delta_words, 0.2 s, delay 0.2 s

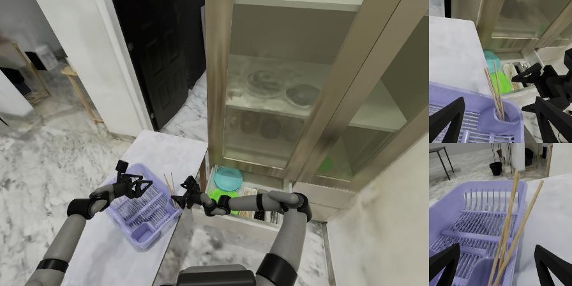R -168 831 442, -89 23 39, 43 17 88, 74. L -290 719 432, 64 44 63, 77 -35 -54, 71. Camera 986, 0 74 67, 100 0 0

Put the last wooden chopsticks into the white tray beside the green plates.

R left 35 down 26 away 22 tipnear 8 cw 4 tipleft 8 close 28 L right 0 open 1
